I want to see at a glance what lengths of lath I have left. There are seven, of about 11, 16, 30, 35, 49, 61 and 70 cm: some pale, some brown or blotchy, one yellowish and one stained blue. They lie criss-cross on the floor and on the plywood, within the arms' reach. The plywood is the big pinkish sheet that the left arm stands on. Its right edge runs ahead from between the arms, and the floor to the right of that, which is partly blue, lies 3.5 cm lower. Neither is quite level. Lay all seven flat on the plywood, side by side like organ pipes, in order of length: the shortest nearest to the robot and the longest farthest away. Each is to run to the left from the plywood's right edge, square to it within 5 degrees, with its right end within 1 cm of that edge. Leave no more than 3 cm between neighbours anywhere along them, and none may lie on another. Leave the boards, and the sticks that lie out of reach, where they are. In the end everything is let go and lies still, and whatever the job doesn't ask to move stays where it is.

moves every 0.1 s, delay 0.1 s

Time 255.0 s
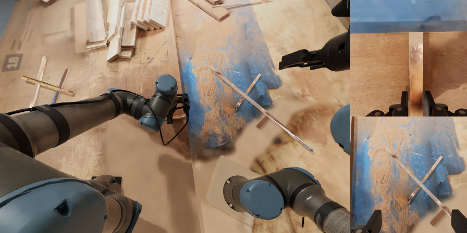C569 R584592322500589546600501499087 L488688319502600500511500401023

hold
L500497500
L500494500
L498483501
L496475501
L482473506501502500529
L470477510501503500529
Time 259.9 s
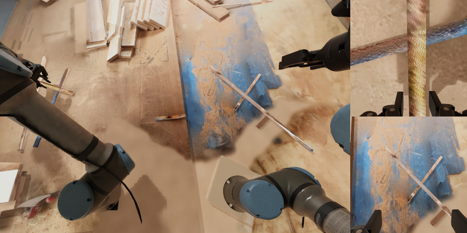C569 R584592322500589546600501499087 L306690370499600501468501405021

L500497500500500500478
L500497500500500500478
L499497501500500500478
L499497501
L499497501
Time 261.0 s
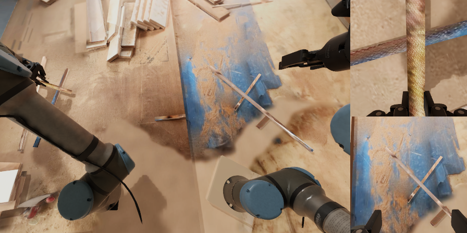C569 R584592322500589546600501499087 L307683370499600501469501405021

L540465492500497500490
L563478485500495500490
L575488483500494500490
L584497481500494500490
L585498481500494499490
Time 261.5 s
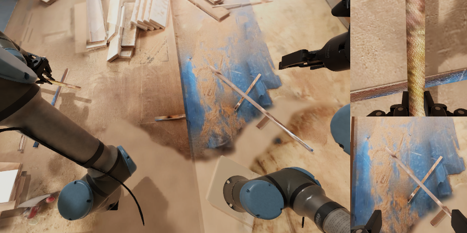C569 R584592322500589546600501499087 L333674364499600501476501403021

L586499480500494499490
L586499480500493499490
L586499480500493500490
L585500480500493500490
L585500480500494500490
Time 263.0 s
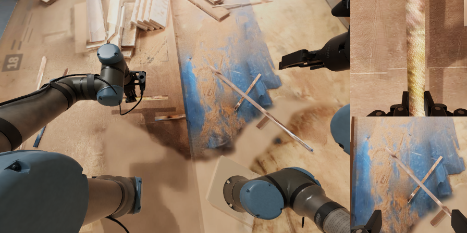C569 R584592322500589546600501499087 L453676337502600501508501400021

L553521487499496500490
L529518493
L516513496
L504507499
L502504499
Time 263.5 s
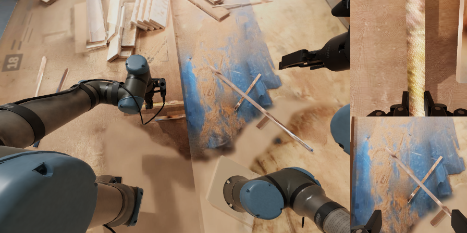C569 R584592322500589546600501499087 L464682334502600500511500401021

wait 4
L501501500
L501503500
L501507500
L500511500
L500514500
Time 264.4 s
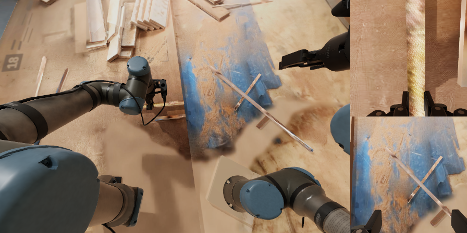C569 R584592322500589546600501499087 L464684334502600500510500401021

L500515500
L500511500
L500507500
L500502500500500500514
L500502499500500500507
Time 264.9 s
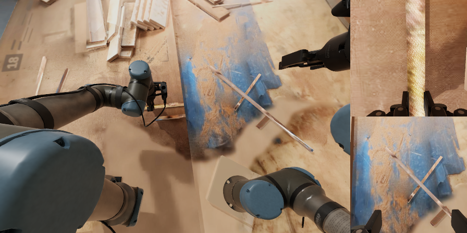C569 R584592322500589546600501499087 L464689335502600500510500401021

L500501499500500500507
hold
hold
hold
hold
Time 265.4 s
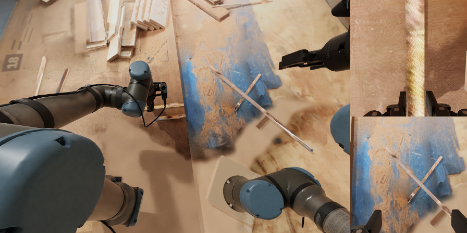C569 R584592322500589546600501499087 L464689334502600500510500401028

L500497500
L500494500
L498482500
L496473501500499500500
L480471502500494500522
L466476503500490500522
L442486504500483500521
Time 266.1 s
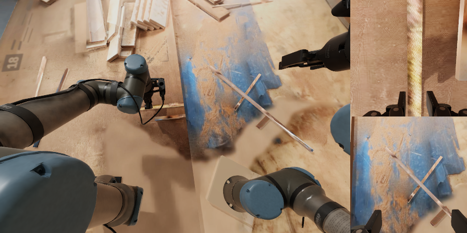C569 R584592322500589546600501499087 L458679335502600500516500401041

L429493504500480500508
L415499505500476500500
L413499505500476500500
L412499505500475500500
L412499504500475500500
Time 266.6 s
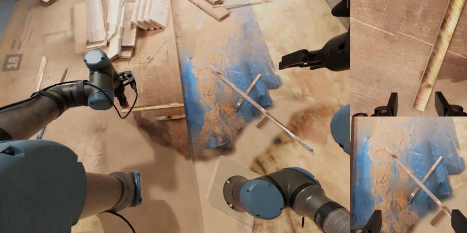C569 R584592322500589546600501499087 L422678336502600500549499413050

L412500504499475500500
L411500505499476500500
L412500505499476500500
L412499504500475500500
L411499504500475500500
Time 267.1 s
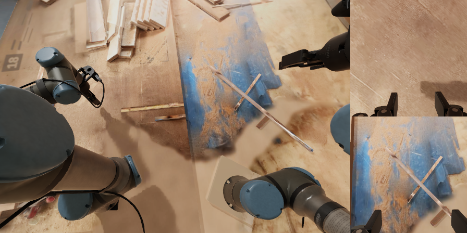C569 R584592322500589546600501499087 L383678338502600500578498438050

L411500505500475500500
L411500505499476500500
L412500505499475500500
L414502504499476500500
L417504503500477500500
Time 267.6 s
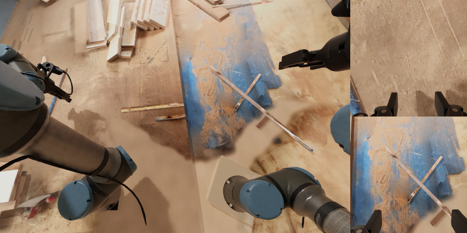C569 R584592322500589546600501499087 L343678340502600500596498473050

L433506502500482500500
L448506502500485500500
L472505501500492499500
L485503501500496500500
L497501500
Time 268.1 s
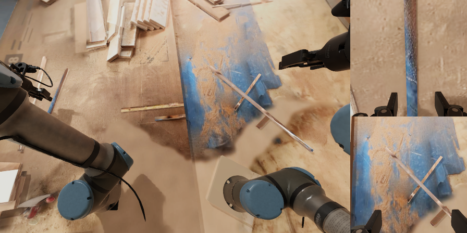C569 R584592322500589546600501499087 L322680341503600500600498492050

L498501500
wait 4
L499502500
L499504500
L499514500
L500522499
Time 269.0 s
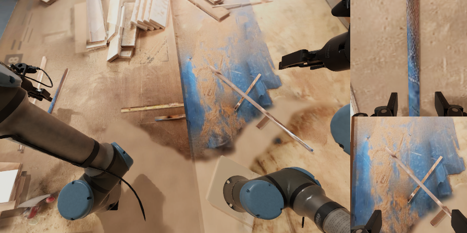C569 R584592322500589546600501499087 L321682341502600500600498492050

L500528499
L500527499
L499520500
L499512500
L499503500500499499460
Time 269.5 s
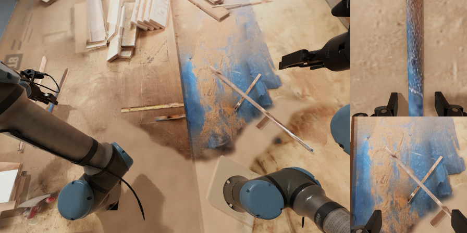C569 R584592322500589546600501499087 L321692341502600500600498492050

L500500499500499499460
L500498499500500499460
L499497500500500500467
L499496500500500500481
L499497500500500501481
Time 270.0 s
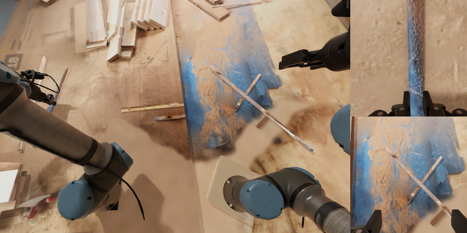C569 R584592322500589546600501499087 L322692341503600500600497493018

L499497500500500501481
L499498500
L500498501
hold
L500495501
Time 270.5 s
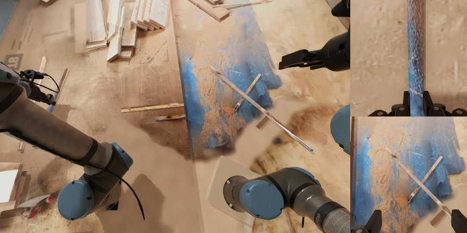C569 R584592322500589546600501499087 L321692340502600500600498493018

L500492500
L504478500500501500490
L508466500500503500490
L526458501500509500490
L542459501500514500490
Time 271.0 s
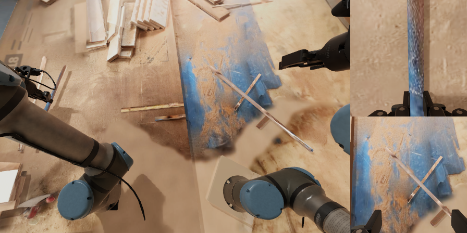C569 R584592322500589546600501499087 L327679341502600500599498486015

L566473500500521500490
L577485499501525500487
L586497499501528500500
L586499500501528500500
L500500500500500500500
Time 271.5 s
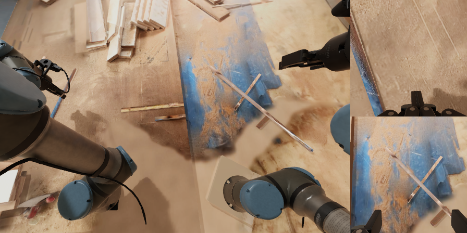C569 R584592322500589546600501499087 L358674341502600500588498452000

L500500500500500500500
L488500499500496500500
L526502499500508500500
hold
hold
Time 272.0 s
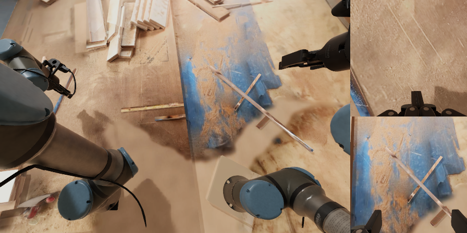C569 R584592322500589546600501499087 L358673341502600501588499452000

hold
hold
L496501499499499500540
L492501499499497500540
L473502499499491500540
L458503500500486500537
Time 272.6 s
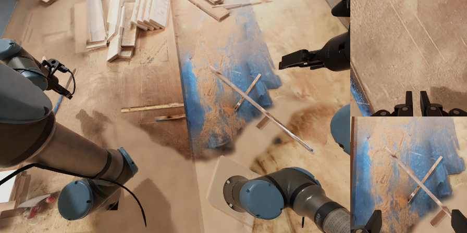C569 R584592322500589546600501499087 L353674341502600500591498458031

L441508500500481500525
L437512500499479500513
L446515500499482499500
L460515500499487500500
L481512499500494500500
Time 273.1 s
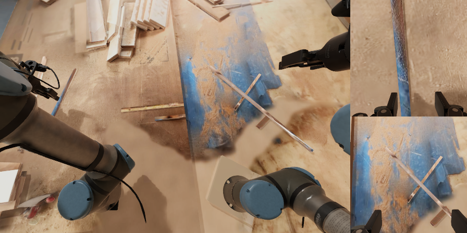C569 R584592322500589546600501499087 L331678341503600500598497482050

L490507500
L498503500
hold
hold
hold
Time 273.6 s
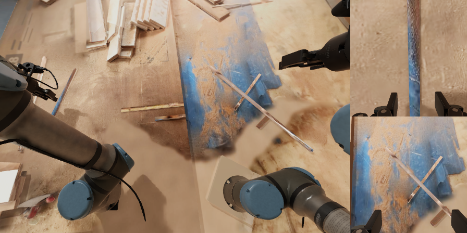C569 R584592322500589546600501499087 L329680341502600500599498484050

hold
L500502500
L500504500
L500514499
L501523499
L501529499
L501528499
L501520499
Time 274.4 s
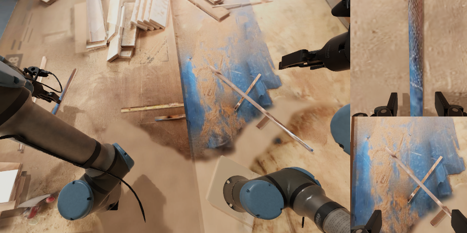C569 R584592322500589546600501499087 L329689341502600500599498484050

L501512499
L500504500500499499460
L501502500500499499460
L501499500500500500460
L501497499500500500466
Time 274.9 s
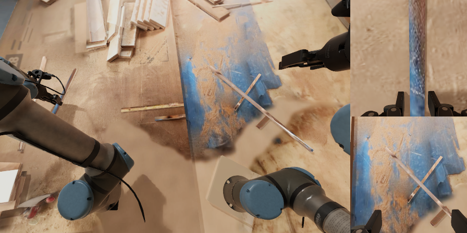C569 R584592322500589546600501499087 L329692341503600500599497485018

L500497499500500500481
L501497500500500500481
L499498501500500500481
L500499500
hold
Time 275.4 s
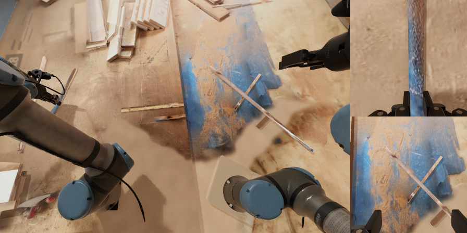C569 R584592322500589546600501499087 L329691341503600500599497485018

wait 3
L500496500
L500492500
L504477500500502500490
L508465501
L526458501500509501490
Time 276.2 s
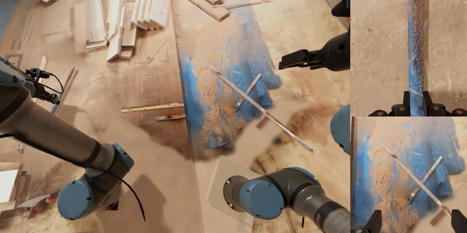C569 R584592322500589546600501499087 L330685340503600500599497483018

L542460501500514501490
L565473500500522500490
L577484501501525500490
L587496501501528500490
L588498501501528500490
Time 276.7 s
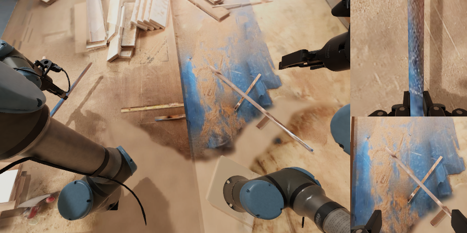C569 R584592322500589546600501499087 L362674341502600500586498449018

L588500500500528500490
L588500500501529500490
L588500501501529500490
L588500501501529500490
L588500501500528500490
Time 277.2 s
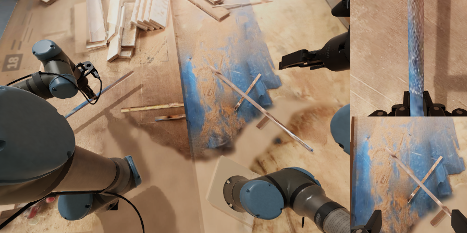C569 R584592322500589546600501499087 L398674342502600500559499419018

L588501500500529500490
L585506500500528500490
L584511499501527500490
L568518500501522500490
L554521500500518500490
